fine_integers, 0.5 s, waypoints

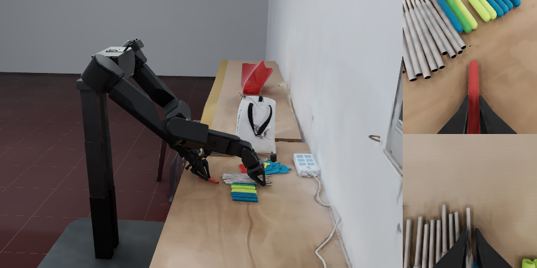R 661 -145 15, 48 0 -88, 0 -100 0, 11. L 417 -119 14, 61 -35 -71, -49 -87 1, 13. Camera 573 -1763 821, -10 93 -34, 99 11 0
66139,-14498,1506,-30403,34,-7770,1061,41710,-11861,1420,26468,-6841,10911,1265

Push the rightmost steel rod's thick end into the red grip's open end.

66031,-14465,1269,-30468,90,-7662,1042,41708,-11861,1419,26468,-6843,10911,811
